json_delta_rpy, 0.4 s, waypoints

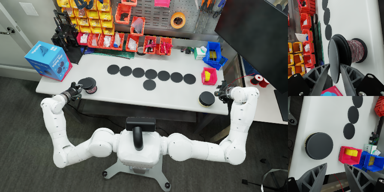R 408 -514 220, 54 10 -83, 82 16 55, 33. L 436 468 135, 80 -28 -54, -51 17 -84, 20. Camera -194 -13 1202, 48 1 -88, 5 -100 2

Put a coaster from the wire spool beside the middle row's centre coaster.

{"right": {"position": {"x": 0.0, "y": 0.0, "z": -0.1}, "grip": 0.39}, "left": {"position": {"x": 8.3, "y": -1.4, "z": 26.1}, "rotation": {"roll": 0.3, "pitch": -0.5, "yaw": -0.1}, "grip": 0.00}}
